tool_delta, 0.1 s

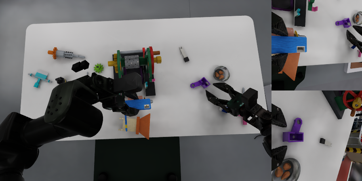R 341 833 151, -51 60 61, 77 0 64, 44. L -4 686 61, 52 84 -12, 7 -19 -98, 38. Camera 867, -1 99 17, 100 1 0

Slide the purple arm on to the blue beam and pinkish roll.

R503501510500501500499 L500500500500500500487
